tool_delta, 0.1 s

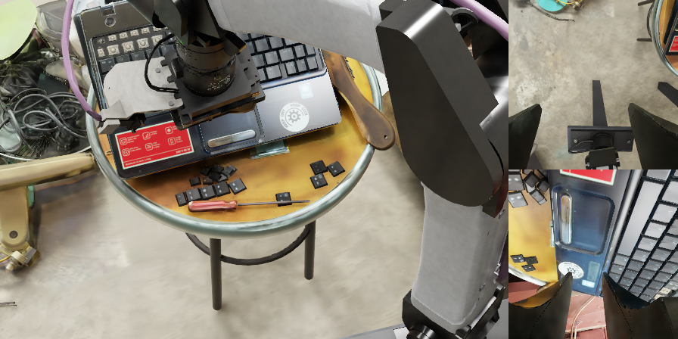R -16 614 449, -4 98 20, -38 -20 90, 29. L -359 396 323, -12 88 46, 97 0 26, 87. Camera 713, 0 87 50, 100 0 0

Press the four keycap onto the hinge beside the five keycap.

R521466499505505495493 L500500500500500500500
